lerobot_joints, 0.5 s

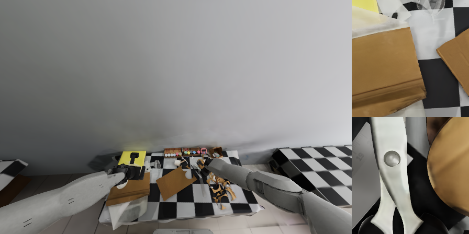R joints -43 -28 93 50 -55 -44 8, 526 -218 13, 1 -1 -100, 66 -75 2, 66. L joints 15 77 -52 -126 102 27 -50, 410 305 363, 42 -2 -91, -7 -100 -1, 89. Torso joints -329. Base. Camera 156 60 1021, 77 0 -64, 0 -100 0
{"right_j1.pos": -42.6, "right_j2.pos": -28.1, "right_j3.pos": 92.6, "right_j4.pos": 49.9, "right_j5.pos": -55.2, "right_j6.pos": -44.1, "right_j7.pos": 8.4, "right_grip.pos": 74, "left_j1.pos": 14.6, "left_j2.pos": 76.6, "left_j3.pos": -51.5, "left_j4.pos": -126.2, "left_j5.pos": 102.5, "left_j6.pos": 27.2, "left_j7.pos": -49.7, "left_grip.pos": 99, "t1.pos": -329.5, "forward.pos": 0.0, "left.pos": 0.0, "turn_left.pos": 0.0}

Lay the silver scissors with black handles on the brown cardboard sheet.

{"right_j1.pos": -42.3, "right_j2.pos": -28.3, "right_j3.pos": 92.3, "right_j4.pos": 50.2, "right_j5.pos": -55.2, "right_j6.pos": -43.7, "right_j7.pos": 8.6, "right_grip.pos": 29, "left_j1.pos": 14.6, "left_j2.pos": 76.6, "left_j3.pos": -51.5, "left_j4.pos": -126.2, "left_j5.pos": 102.5, "left_j6.pos": 27.2, "left_j7.pos": -49.7, "left_grip.pos": 100, "t1.pos": -329.5, "forward.pos": 0.0, "left.pos": 0.0, "turn_left.pos": 0.0}
